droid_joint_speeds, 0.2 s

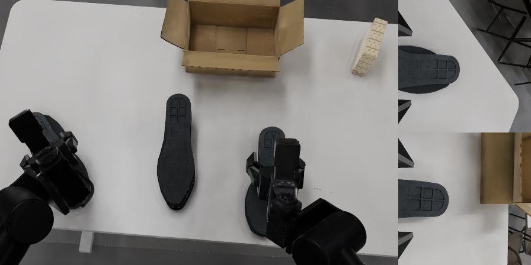R joints -17 -28 41 -102 -57 33 -46, 498 -104 65, 75 7 -65, 10 -100 0, 79. L joints 1 37 -12 -110 81 20 78, 437 380 93, 47 48 -74, 71 -70 0, 79. Camera 142 6 1094, 36 5 -93, 15 -99 0

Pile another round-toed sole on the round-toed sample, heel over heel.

[0.03, -0.29, -0.09, -0.31, -0.17, 0.15, 0.12, 0.25, -0.23, 0.00, 0.03, 0.31, 0.23, 0.18, -0.06, 0.25]
